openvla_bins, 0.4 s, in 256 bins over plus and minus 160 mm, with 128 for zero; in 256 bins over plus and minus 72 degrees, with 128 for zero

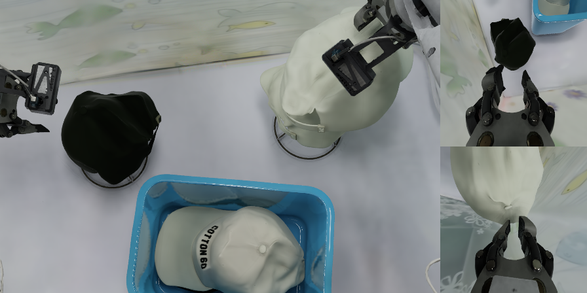R 224 -176 940, -12 1 99, -63 -77 -7, 17. L -280 -50 1026, 53 19 83, -12 98 -15, 36. Camera 1269, 0 -26 -96

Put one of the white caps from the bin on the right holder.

142 124 188 117 123 147 0 128 128 128 128 128 128 77
